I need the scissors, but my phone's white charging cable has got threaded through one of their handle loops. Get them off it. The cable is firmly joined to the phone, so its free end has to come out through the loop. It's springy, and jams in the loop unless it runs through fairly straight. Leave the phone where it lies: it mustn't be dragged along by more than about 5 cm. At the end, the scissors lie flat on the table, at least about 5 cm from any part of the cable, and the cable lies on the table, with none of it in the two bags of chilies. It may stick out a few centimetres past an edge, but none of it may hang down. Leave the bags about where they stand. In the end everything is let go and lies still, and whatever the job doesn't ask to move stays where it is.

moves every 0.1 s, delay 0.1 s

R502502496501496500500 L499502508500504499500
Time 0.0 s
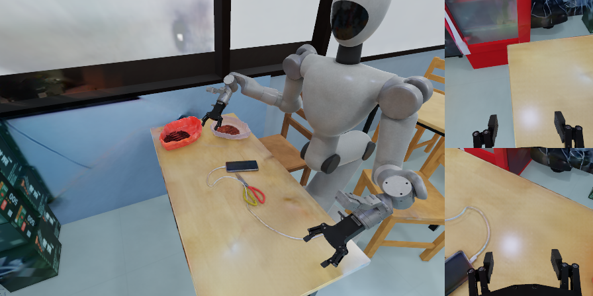C536 R484654503457558431416502554071e589639550 L564651335423557473469503595071e656647411

R504503492502493500500 L497504516499507498500
R505505488503489501500e490486523 L495507526498512496500
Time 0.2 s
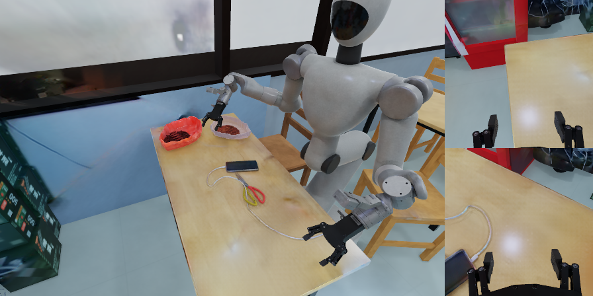C536 R484655502460558430414502551071e588638551 L563651337422558475472503596071e657647410

R507506484504486501500e486481528 L494509533498515495500
R509511486506485500500 L495510535498516495500
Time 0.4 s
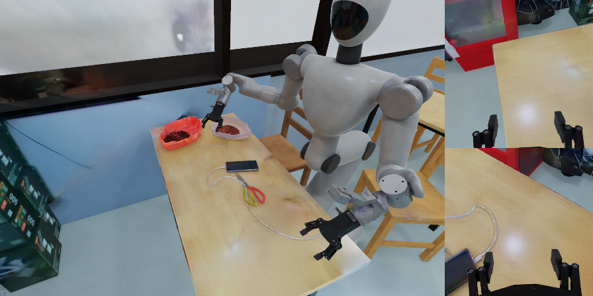C536 R485655499465559427410500543071e586636555 L562652343422560482481505598071e660646409

R508509485505484500500 L494510536499516495500e523491485
R504505491503490500500e486483519 L497507523499510497500e519492485
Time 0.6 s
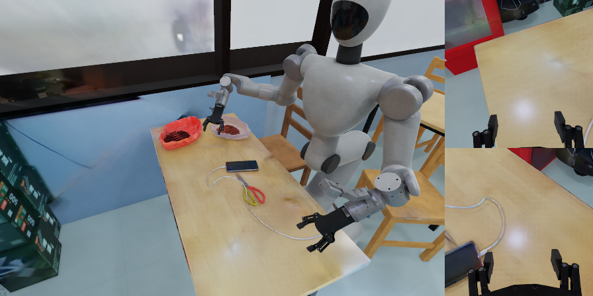C536 R488658496473562426406499533071e583633559 L560654350422562490493506600071e663645407

R503503490503491501500e484479521 L498508521498510496500
R508510488505486501500 L496509531498514495500
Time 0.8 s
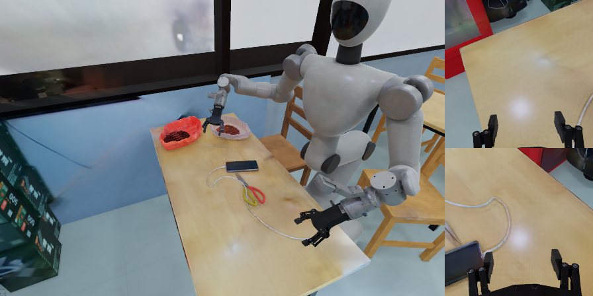C536 R488658493478562425403498526071e579630562 L560656355423564495500507600071e667643404

R506507491503490500500 L497506522499510497500
R504504490503491500500e481481513 L496506522499510497500e511491483
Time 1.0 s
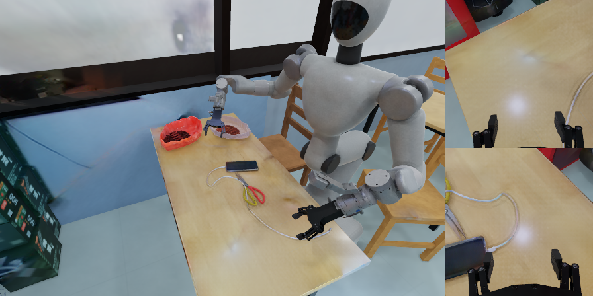C536 R490660491485565425401496517071e576626565 L559657361425566502509508599071e668642402

R506506486504487501500e474475515 L495509530498514495500e512487476
R504507493505490501500 L498508521498511496500
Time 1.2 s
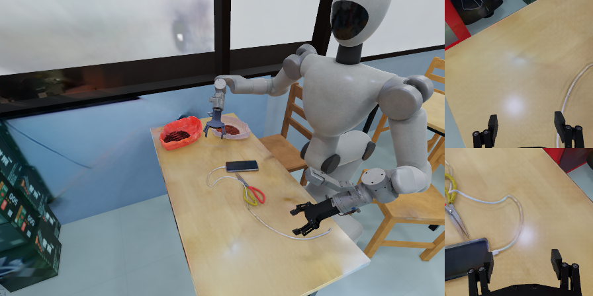C536 R491660488490565425401496510071e572623567 L558658366426567507518509598071e670641399

R504504491503490501500 L496506522499511497500
R506505486503486501500e472478506 L495508529498514496500
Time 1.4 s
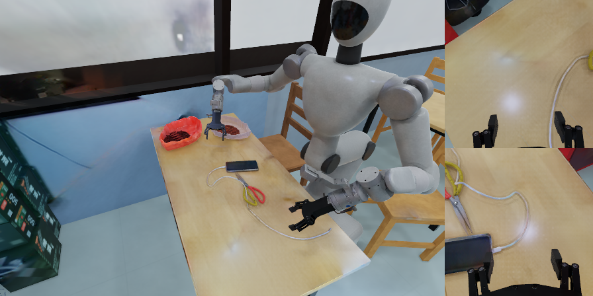C536 R492662487496568427400495502071e568619569 L557660371429569512526509596071e671639395

R503503490503491501500e476475509 L496505521498510497500e503489480
R502505493505491501500 L496505521499510497500e502487477
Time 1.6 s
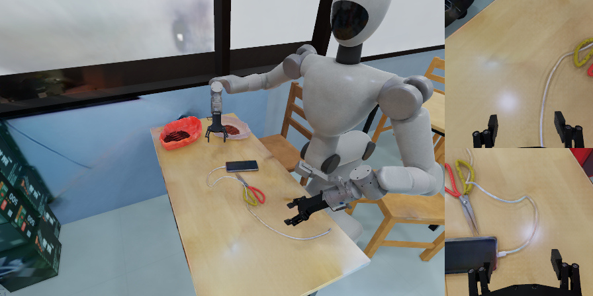C536 R494663483502569427400495493071e563616570 L556661376432571518535509593071e671637392

R507507487504486501500 L497509528498514495500
R502502490502490501500e477481499 L497506521499510497500
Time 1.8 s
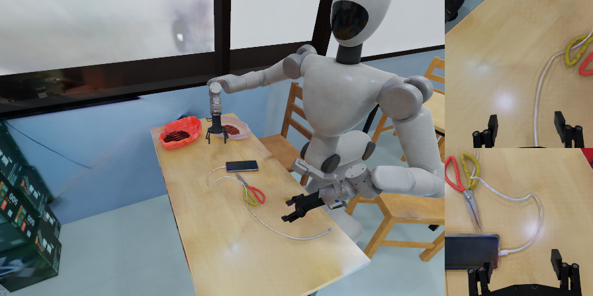C536 R495664482507571430401495485071e559612571 L556663381436573523542509590071e671635388

R500501489502491501500e475479498 L496505521498510497500
R504506489505487502500 L495508529498514496500e488488477
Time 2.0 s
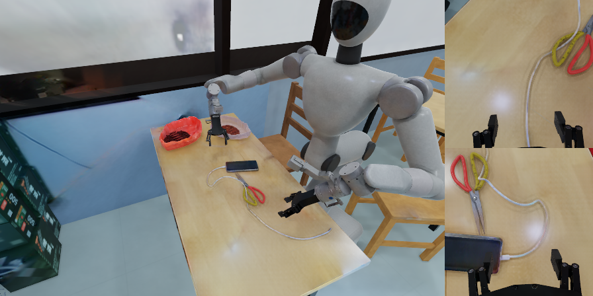C536 R496665479512571431403495478071e554610570 L555664386439575527549509587071e669634385

R502502490503490502500 L496505521499510497500e492487479
R500499487502490502500 L497506518498510497500
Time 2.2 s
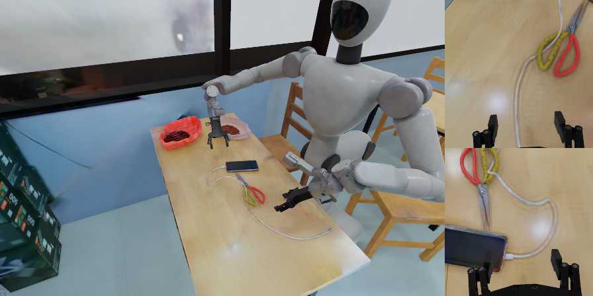C536 R498667477518574435405496469071e550608568 L554665392444576532557508582071e667632381

R504504485503487501500e477497484 L495508528498514496500
R502500486501491501500e481491490 L495505521498510497500
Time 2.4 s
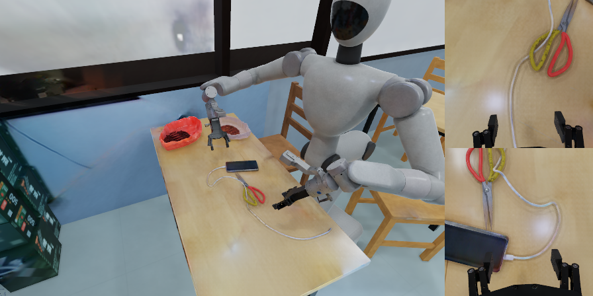C536 R499668475523576439408496461071e547608566 L554667396448578535564508577071e665631379

R499500489502491502500 L494504521498510497500e483490484
R503503486503487502500 L495507529498514496500e476488481
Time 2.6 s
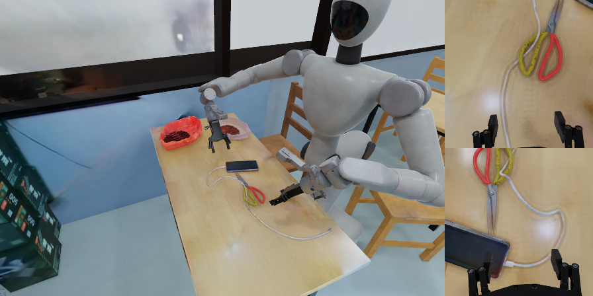C536 R500669473526577442411496455071e543607563 L553668401453580538569507572071e661630376

R503501485501491501500 L497505519498510497500
R502500484501491501500e483496485 L496505520499510497500
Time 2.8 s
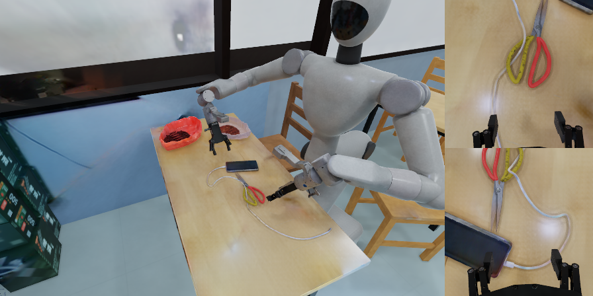C536 R501670471531578446415497447071e540609560 L552669407459581541576506565071e657628373

R504504487503488501500e478488484 L495507526499512497500
R501500489502490501500 L495504522499510498500e478490488
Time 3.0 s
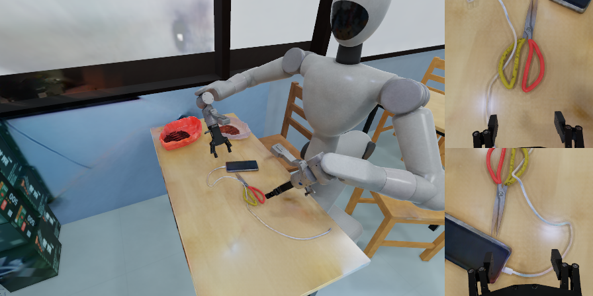C536 R502671468535579449419498441071e537608557 L551671411464583543580504559071e653628372

R498498490501493502500 L496504517499508498500e480486486
R501501490502493501500 L497505512497508497500
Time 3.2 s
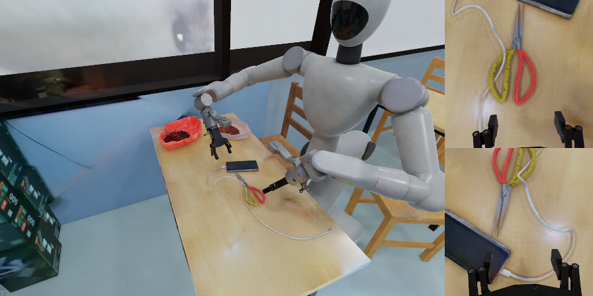C536 R503671466537580453423498436071e534606554 L551672416468583546584503553071e648626370

R502501491502493501500e486489489 L497504514499507498500
R500499492501495501500 L496502513499506499500
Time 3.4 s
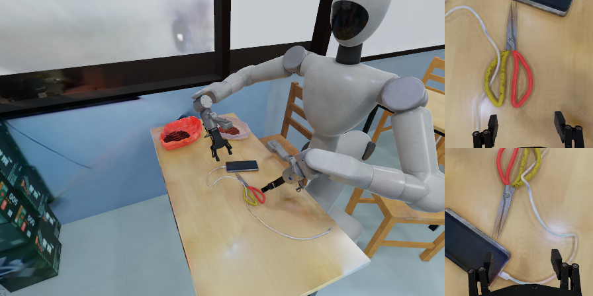C536 R504672465540581456427499432071e532605552 L550673419472584546587502549071e645625369

R499499494500496501500 L498502510499504499500e487489492
R500500496 L498500506e491487490
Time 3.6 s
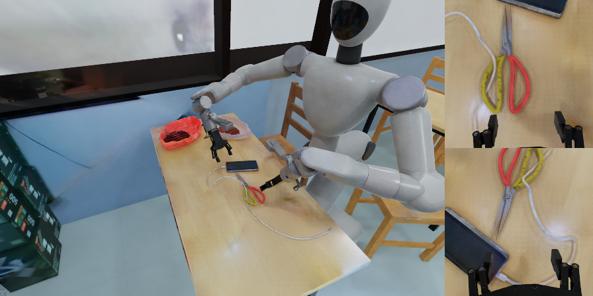C536 R504672463541581458429499430071e530604550 L550673422474584547589502545071e642624369

R500500497501498500500 L499502500499502499500
R501501497501498500500e492488496 L499502502499503499500
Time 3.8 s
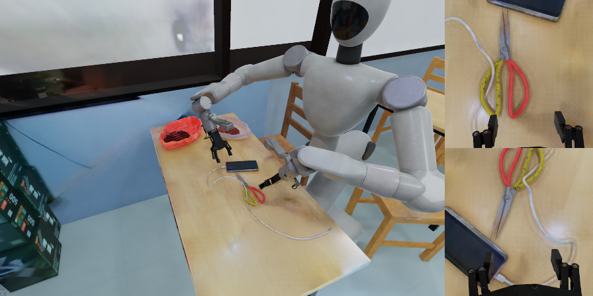C536 R504672463541581459430499428071e529603549 L549673423475585547590502544071e640622367

R500500497500497501500e492488496 L499502505
R497499499 L499501505500502499500e492491494
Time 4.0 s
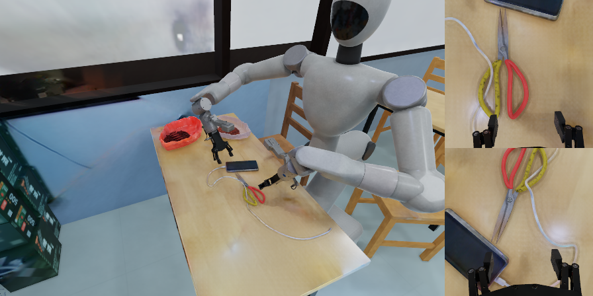C536 R505673462543581460432500427071e528601548 L549674423477585547591501542071e639621367

R498499497501498501500 L499501505500503499500e491489493
R500501497 L498501501498503499500
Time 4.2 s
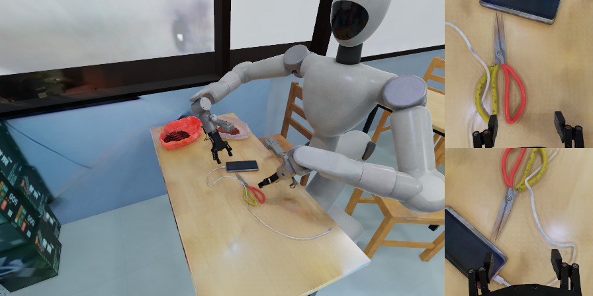C536 R504673462542582461433500426071e527600548 L549674425478585548591500541071e637620366

R500500497e495493496 L499501502
Re496492498
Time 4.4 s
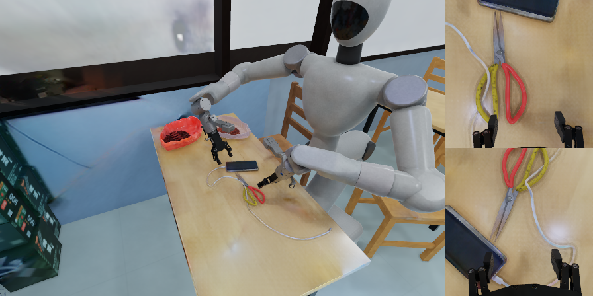C536 R505673461543582462433500425071e526600547 L549674425480586547592500539071e636619365

R497498501
R498499500
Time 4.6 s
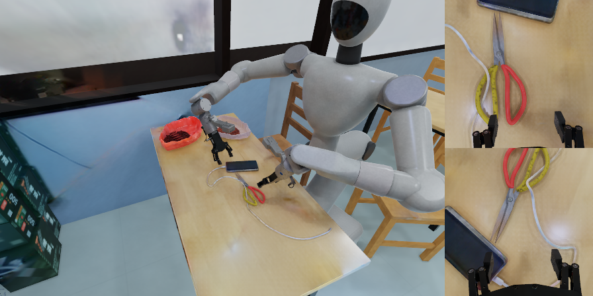C536 R505673461543582462434500425071e526599547 L549674425480586547592500539071e635619365

hold
hold
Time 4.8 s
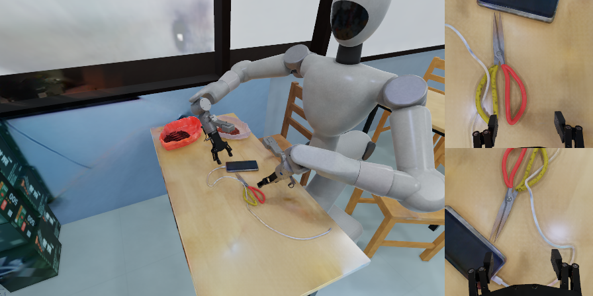C536 R504673461543582462433500425071e526599547 L549674425480586547592500539071e635619365

hold
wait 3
R504504493499499498491 L500507502498499499491
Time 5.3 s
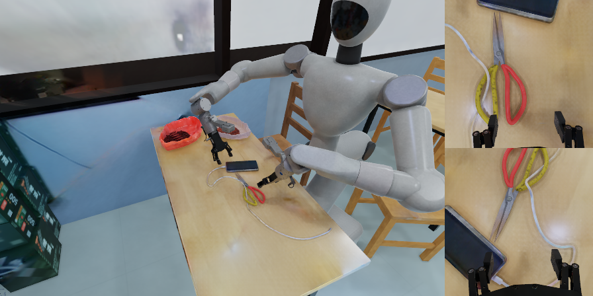C536 R504673461542582462433500425071e526599547 L549674425480586547592500539071e635619365

R509508486497498497491 L499514504495499498491
R515513478496498495481 L498522509492500497478
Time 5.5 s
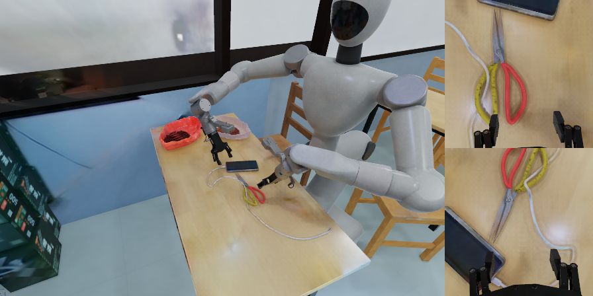C536 R505674460544581461434500425066e525599545 L549676426480587545592500540066e634619366

R516515477496499494486 L497525510490500496482
R512511484497499496491e495500487 L498517508493500497489e481497503
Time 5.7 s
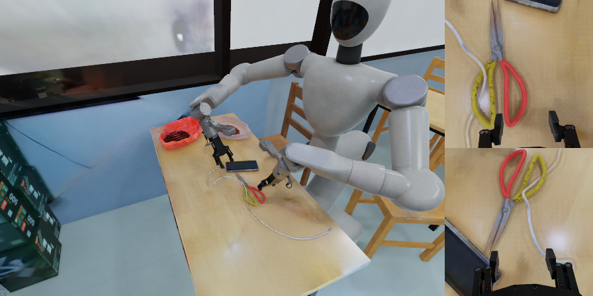C536 R507676455547578459435500424055e525601543 L548681427483591539592500540053e631620367

R510509487498499497486e494496489 L497513506495500498482e484495502
R506507488499499498487 L497514503494500498484
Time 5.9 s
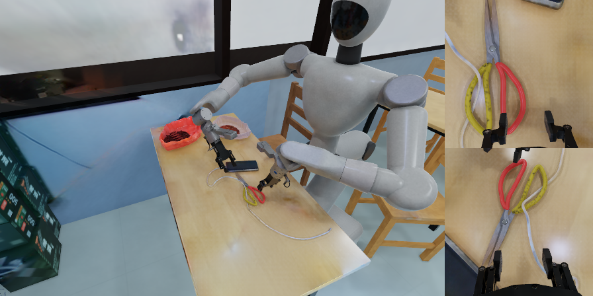C536 R510679452549576458435500424048e524602540 L548685429485592535591500540044e627619369

R507506486498499498492 L498513505495500497490
R507506489498499498500 L498510504496499498500
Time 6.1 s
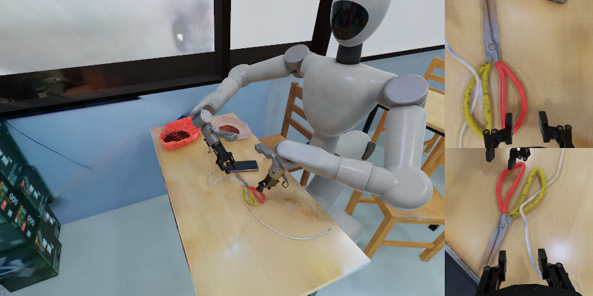C536 R511680449551575457435500424039e523602538 L547687429486594531591500541032e624619370

R506505494 L499507503497500499500
R505504495499499498492e496496494 L500505503498500499492
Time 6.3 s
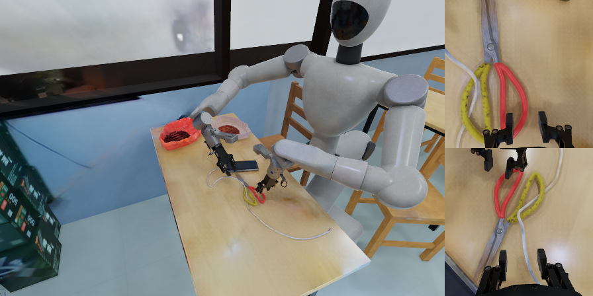C536 R512681448552574457436500423038e523603537 L547689430487595528591500541031e622620371

R505504495499499498492e495494493 L499504502498500499492
R501503495499500500495 L499504501498500500495
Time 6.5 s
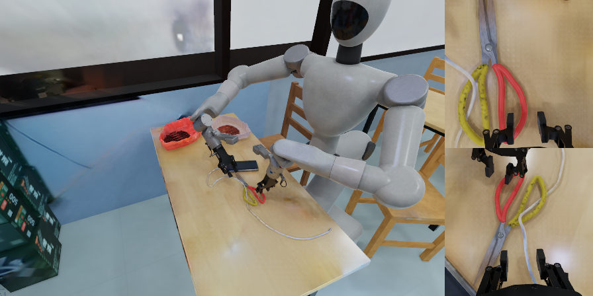C536 R514682447553572456436500423033e523603536 L547690431488596527591500541027e621620371

R502501494 L499504501
R503502495500499499500 L499504502499500499500
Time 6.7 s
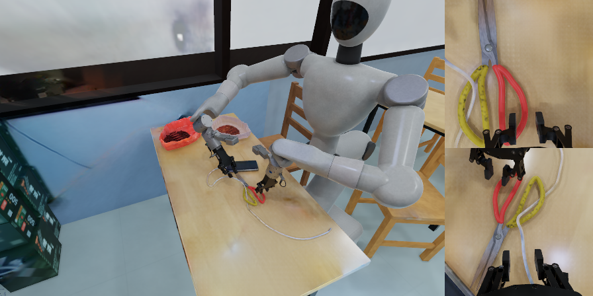C536 R513682446553572455436499423031e522602535 L547691431488596525591500541024e620620372

R505503495500499498500 L500504502e494497501
R504503496 L500503502499500500500
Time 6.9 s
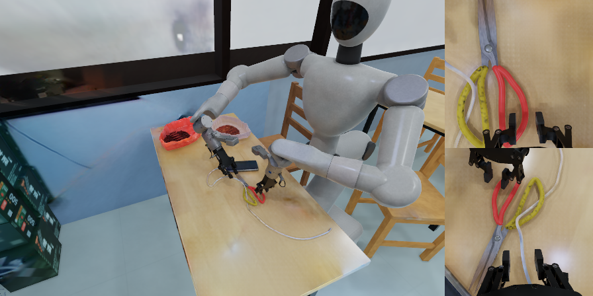C536 R514682445554572456436500423031e522603534 L547692431489596525591500541024e620620372

R503502498e497495497 L499502499
R502501499e497494498
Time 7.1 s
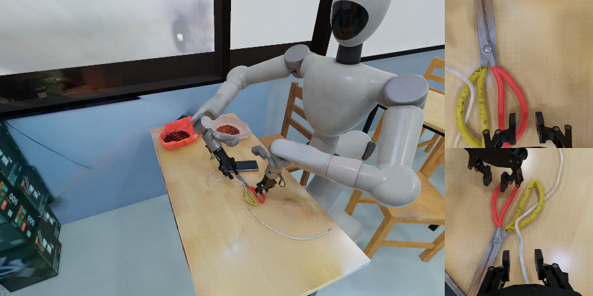C536 R515683444554571455436500423031e522603533 L547692431489596524591500541024e619619372

hold
hold
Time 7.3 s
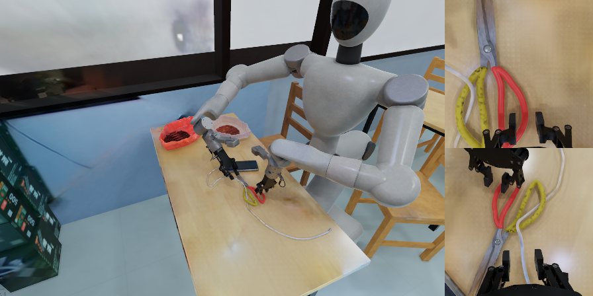C536 R515683444554571456436501423031e521602533 L547693431489596524591500541024e619619372

hold
hold
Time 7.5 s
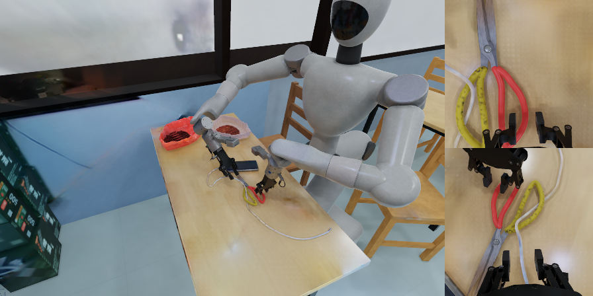C536 R515683444554571456436500423031e521602533 L547693431489596524591500541024e619619372

hold
R502505499 L500504501
R504509497 L500507501
R505510497 L501509501
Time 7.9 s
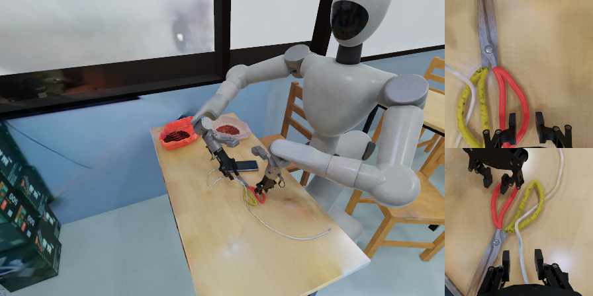C536 R515684444554571455436500423031e521602532 L546693431488596524591501541024e619620373

R504507498 L501506501
R502505498 L501504501
